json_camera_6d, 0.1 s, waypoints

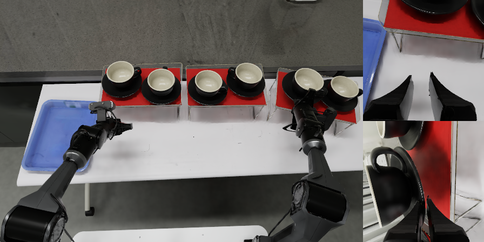R 441 -69 906, 27 -44 86, -20 84 50, 6. L -239 15 880, 5 -13 99, 99 -10 -6, 22. Camera 936, 3 -48 -88
{"right": {"position": [0.441, -0.069, 0.906], "rotation": [0.942, 0.305, -0.139, -0.199, 0.843, 0.499], "gripper": 0.006}, "left": {"position": [-0.239, 0.015, 0.880], "rotation": [-0.109, -0.986, -0.128, 0.993, -0.102, -0.060], "gripper": 0.022}}

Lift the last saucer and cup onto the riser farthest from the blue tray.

{"right": {"position": [0.437, -0.055, 0.932], "rotation": [0.942, 0.308, -0.134, -0.203, 0.840, 0.504], "gripper": 0.000}, "left": {"position": [-0.238, 0.014, 0.880], "rotation": [-0.102, -0.986, -0.128, 0.994, -0.095, -0.061], "gripper": 0.022}}
